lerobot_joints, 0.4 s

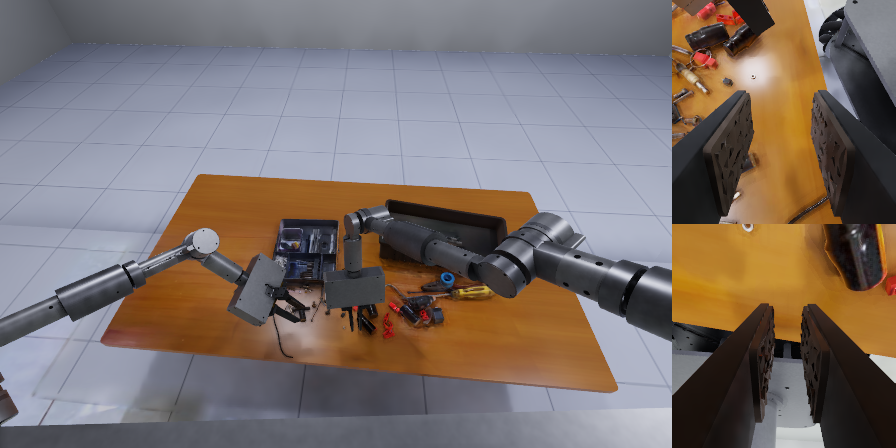R joints 165 -114 -86 4 21 81 20, 456 -58 77, -39 -4 -92, 10 -99 0, 13. L joints 58 93 -55 -65 -80 60 79, 464 96 137, -18 -69 -70, -97 25 0, 29. Torso joints 17. Base. Camera 88 -4 896, 66 -1 -75, -2 -100 -1
{"right_j1.pos": 165.4, "right_j2.pos": -114.0, "right_j3.pos": -86.0, "right_j4.pos": 4.0, "right_j5.pos": 21.0, "right_j6.pos": 80.9, "right_j7.pos": 19.6, "right_grip.pos": 17, "left_j1.pos": 57.7, "left_j2.pos": 92.9, "left_j3.pos": -54.9, "left_j4.pos": -64.6, "left_j5.pos": -79.9, "left_j6.pos": 59.6, "left_j7.pos": 79.5, "left_grip.pos": 38, "t1.pos": 17.1, "forward.pos": 0.0, "left.pos": 0.0, "turn_left.pos": 0.0}

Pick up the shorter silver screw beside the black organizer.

{"right_j1.pos": 165.4, "right_j2.pos": -114.0, "right_j3.pos": -86.0, "right_j4.pos": 4.0, "right_j5.pos": 21.0, "right_j6.pos": 80.9, "right_j7.pos": 19.6, "right_grip.pos": 17, "left_j1.pos": 57.7, "left_j2.pos": 92.9, "left_j3.pos": -54.9, "left_j4.pos": -64.6, "left_j5.pos": -79.9, "left_j6.pos": 59.6, "left_j7.pos": 79.5, "left_grip.pos": 36, "t1.pos": 17.1, "forward.pos": 19.9, "left.pos": -1.0, "turn_left.pos": 0.0}
